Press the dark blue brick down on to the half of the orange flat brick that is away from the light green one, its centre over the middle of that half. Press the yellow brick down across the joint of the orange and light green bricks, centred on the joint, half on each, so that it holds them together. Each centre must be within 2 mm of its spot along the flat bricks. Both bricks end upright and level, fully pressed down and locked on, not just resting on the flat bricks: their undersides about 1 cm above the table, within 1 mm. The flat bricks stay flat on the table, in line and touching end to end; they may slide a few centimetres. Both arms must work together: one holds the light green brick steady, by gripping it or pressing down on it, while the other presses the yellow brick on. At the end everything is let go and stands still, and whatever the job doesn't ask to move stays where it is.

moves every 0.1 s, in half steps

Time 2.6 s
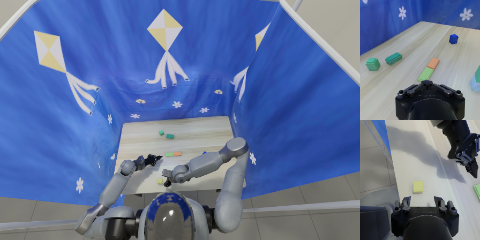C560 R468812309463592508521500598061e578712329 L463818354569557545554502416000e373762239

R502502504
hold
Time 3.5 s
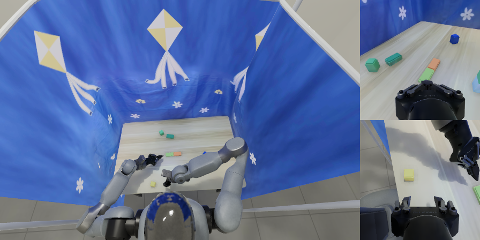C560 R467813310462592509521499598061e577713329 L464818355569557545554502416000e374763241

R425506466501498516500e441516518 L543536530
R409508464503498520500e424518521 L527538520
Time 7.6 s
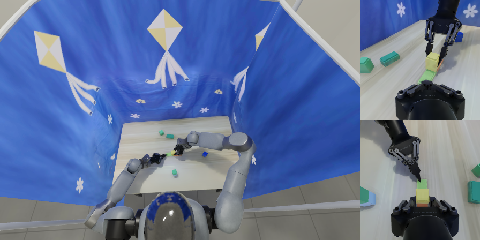C560 R483822361450587497495500600031e579698330 L471826360569556545554502416000e380768245

L498514493
L498514493
L498514493
L498514493
L498514493
L498514493
L498514493
L496514492
L496514492
L498514493
L498514493
R503504500 L496514492
R506508499 L496514492
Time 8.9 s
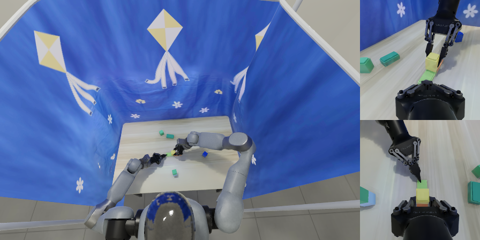C560 R482822361450586497494500600031e579698330 L471826360569556545554502416000e380768245

R506508499 L498514493
R506506502 L498514493
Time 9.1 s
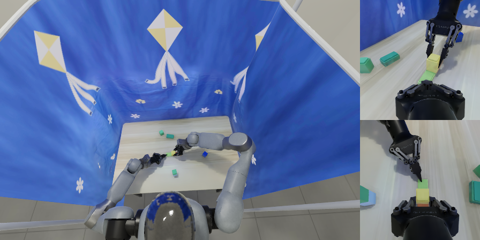C560 R483823361450586497494500600031e579698330 L471826360569556545554502416000e380768245

R505504504 L498514493
R505504504 L496514492
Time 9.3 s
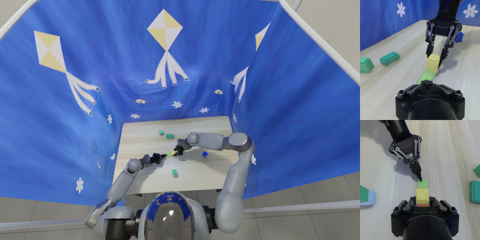C560 R483823361450586497494500600031e579699330 L471826360569556545554502416000e380768245

R503504502 L496514492
R502502504 L498514493
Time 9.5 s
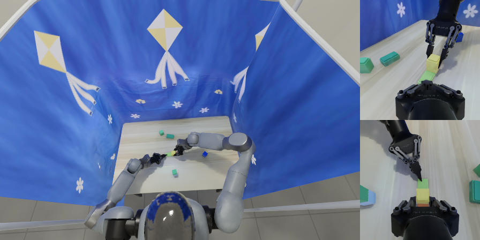C560 R483824361450586497494500600031e579699330 L471826360569556545554502416000e380768245

R502502504 L498512493
L496514492
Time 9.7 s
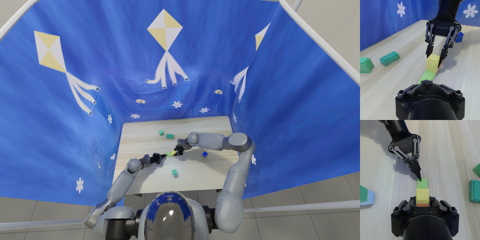C560 R483824361450586497494500600031e579699330 L471826360569556545554502416000e380768245

R502502501 L496514492
R500504500 L498514493
R500504500 L498512493
R500504500 L496514492
R500506500 L496514492
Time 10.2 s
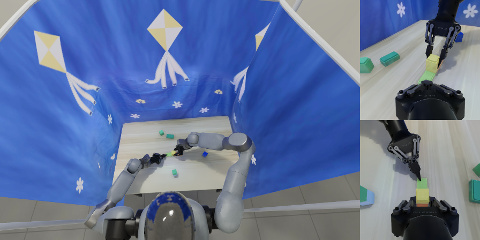C560 R483824362450586497494500600031e579699330 L471826360569556545554502416000e380768245

R500508500 L498514493
R502508497 L498514493
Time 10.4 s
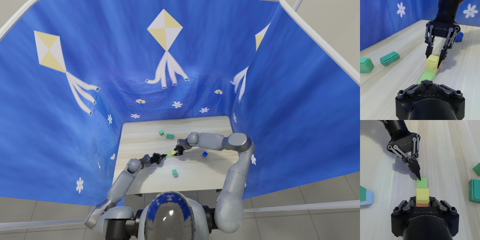C560 R483825362450586497494500600031e579699330 L471826360569556545554502416000e380768245

R504508495 L496514492
R504508495 L496514492
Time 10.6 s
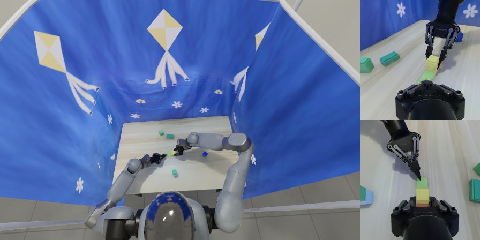C560 R483825362450586498494500600031e579700330 L471826360569556545554502416000e380768245

R505508494 L498514493
R505508494 L498514493
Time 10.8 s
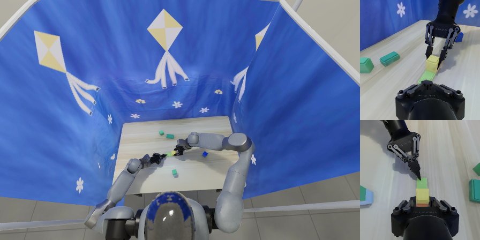C560 R483825362449586498494499600031e579700330 L471826360569556545554502416000e380768245

R505508494 L496514492
R502504497 L496514492
R498500499 L498514493
L498514493
L496514492
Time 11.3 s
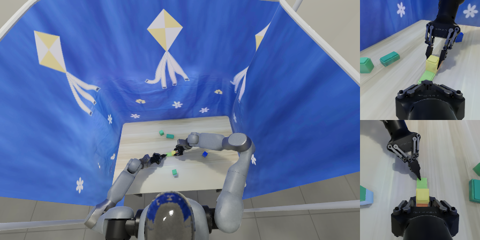C560 R483825362450586498494500600031e579700330 L471826360569556545554502416000e380768245

L496514492
L498514493
L498514493
L496514492
L496514492
L498514493
L498514493
L496514492
L496514492
L498514493
L498512493
R501500498500498500516 L496514492
R501500498500498500516 L496514492
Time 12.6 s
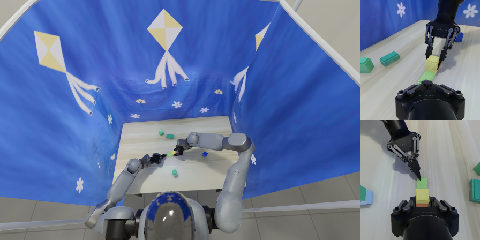C560 R483825361450586497494500600037e579700330 L471826360569556545554502416000e380768245

R501500498500498500514 L498514493
R500500500500500500505 L498514493
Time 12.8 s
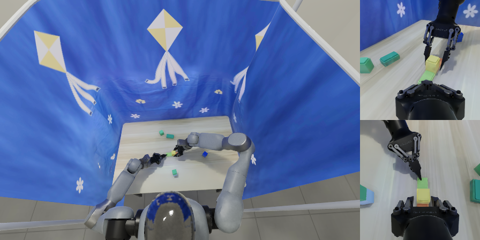C560 R483825361450586497494500600045e579700330 L471826360569556545554502416000e380768245

L496514492
L496514492
L498514493
R500466503 L498514493
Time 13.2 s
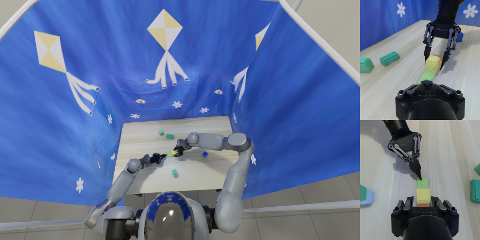C560 R483825361450587497494500600046e579699330 L471826360569556545554502416000e380768245

R500434503 L496514492
R538428506502486501500 L496514492
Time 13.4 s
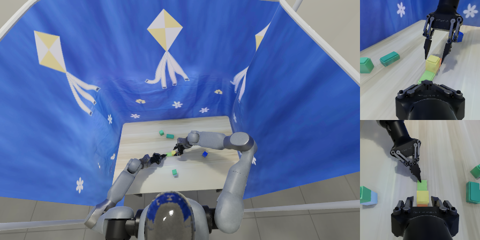C560 R484818361450586495491500600046e581695329 L471826360569556545554502416000e380768245

R576444502501472498500e549464472 L498514493
R614474508502466494505e552482471 L498514493
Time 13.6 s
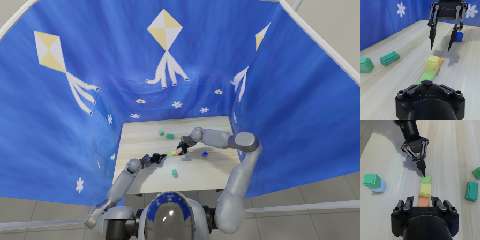C560 R493814360452587490479500598046e585692326 L471826360569556545554502416000e380768245

R616488512502462497505 L496514492
R623498512504460495507 L496514492
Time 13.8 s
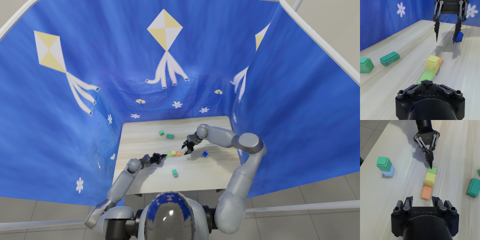C560 R505813360455588483464500593050e589691324 L471826360569556545554502416000e380768245

R628502513504460495505 L498514493
R628500513504460495506e532512481 L498514493
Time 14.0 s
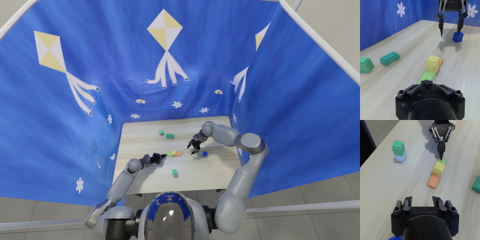C560 R514813360458588478453499588053e590690323 L471826360569556545554502416000e380768245

R628500513504460495500e532518481 L496514492
R620498513502460497506 L496514492
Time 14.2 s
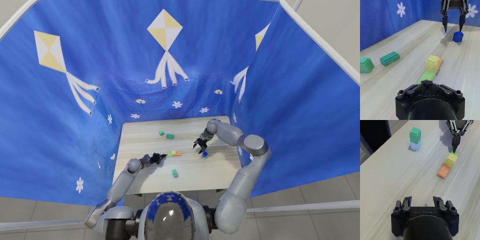C560 R530813361465589472436499577057e594692321 L471826360569556545554502416000e380768245

R622500511504460495500 L498514493
R606502509504476495500 L498512493
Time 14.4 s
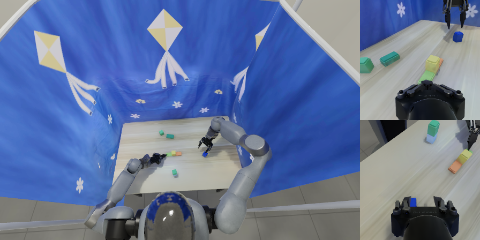C560 R541813362470590469427499568059e595692320 L471826360569556545554502416000e380768245

R590502507501492498500e538526473 L496514492
R549498504e528524479 L496514492
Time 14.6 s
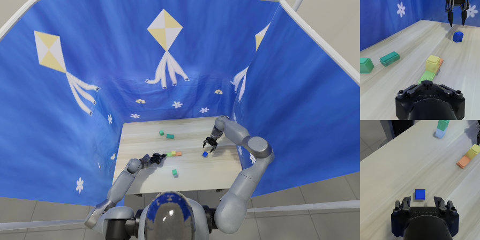C560 R549813362472591468425500566060e598694318 L471826360569556545554502416000e380768245

R514500505 L498514493
R496498502 L498514493
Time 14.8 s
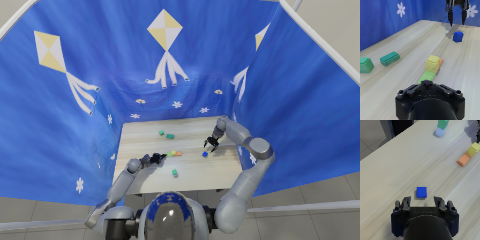C560 R550813362471590468425500566060e599695317 L471826360569556545554502416000e380768245

L496514492
L496514492
L498514493
L498512493
L496514492
L496514492
L498514493
L498514493
L496514492
L496514492
R494528491 L498514493
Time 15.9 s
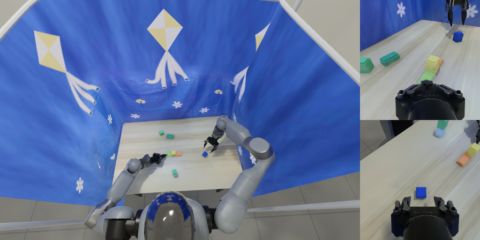C560 R550813363471590469425499566060e599695317 L471826360569556545554502416000e380768245

R488554483 L498514493
R486566475498500499494 L496514492
